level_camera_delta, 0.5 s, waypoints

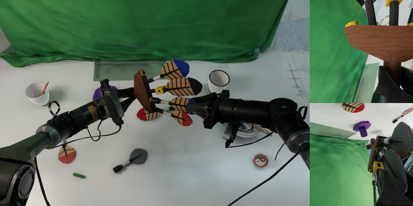R 114 600 352, -83 42 37, -50 -26 -82, 19. L -64 669 430, 75 25 62, 30 71 -64, 22. Camera 824, 1 86 51, 100 -2 0

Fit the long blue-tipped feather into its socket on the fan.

R541477476500501499501 L503502502498497501478
